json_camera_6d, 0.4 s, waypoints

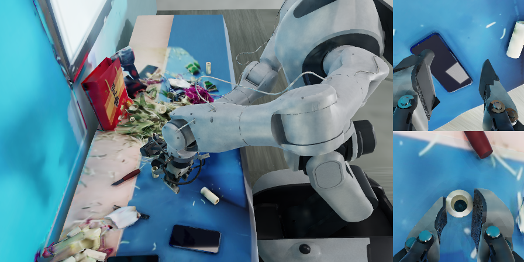R -150 143 1196, -75 58 33, -19 -66 73, 23. L -57 155 984, -12 66 74, 66 -51 56, 40. Camera 942, -1 -74 -67
{"right": {"position": [-0.150, 0.143, 1.196], "rotation": [-0.639, -0.482, -0.599, -0.187, -0.658, 0.729], "gripper": 0.023}, "left": {"position": [-0.057, 0.155, 0.984], "rotation": [-0.744, -0.557, 0.369, 0.656, -0.507, 0.559], "gripper": 0.040}}

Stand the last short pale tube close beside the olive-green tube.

{"right": {"position": [-0.146, 0.130, 1.191], "rotation": [-0.638, -0.483, -0.599, -0.187, -0.658, 0.729], "gripper": 0.015}, "left": {"position": [-0.057, 0.155, 0.984], "rotation": [-0.744, -0.557, 0.369, 0.657, -0.507, 0.559], "gripper": 0.041}}
